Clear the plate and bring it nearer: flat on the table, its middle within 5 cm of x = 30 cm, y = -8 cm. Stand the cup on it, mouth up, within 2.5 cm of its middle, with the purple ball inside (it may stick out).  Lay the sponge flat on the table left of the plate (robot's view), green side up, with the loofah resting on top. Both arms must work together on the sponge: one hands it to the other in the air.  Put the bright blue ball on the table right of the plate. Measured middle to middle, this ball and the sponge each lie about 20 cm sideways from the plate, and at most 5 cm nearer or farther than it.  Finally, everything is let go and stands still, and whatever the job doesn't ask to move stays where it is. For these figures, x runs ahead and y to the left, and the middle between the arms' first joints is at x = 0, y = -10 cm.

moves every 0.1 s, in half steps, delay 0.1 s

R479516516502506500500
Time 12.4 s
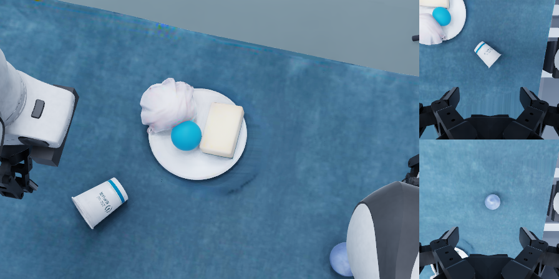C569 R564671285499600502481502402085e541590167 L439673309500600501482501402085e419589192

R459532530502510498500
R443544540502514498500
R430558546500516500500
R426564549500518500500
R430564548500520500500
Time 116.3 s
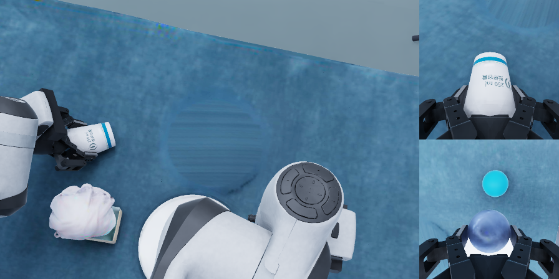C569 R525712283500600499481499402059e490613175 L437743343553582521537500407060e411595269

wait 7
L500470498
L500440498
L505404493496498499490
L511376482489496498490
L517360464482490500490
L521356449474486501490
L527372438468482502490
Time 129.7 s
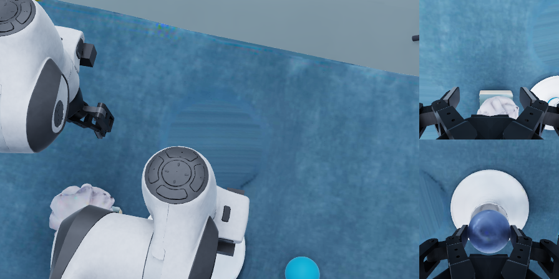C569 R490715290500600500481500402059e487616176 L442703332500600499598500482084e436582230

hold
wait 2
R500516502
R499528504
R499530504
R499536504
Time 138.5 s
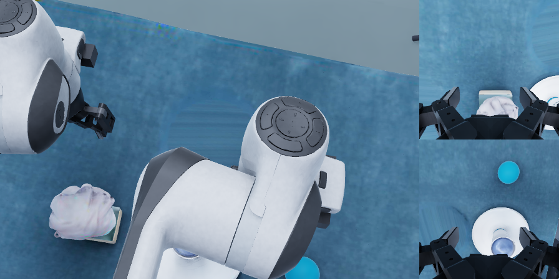C569 R519696295500600499482499402085e491608181 L442703332500600500598500482084e436582229

done
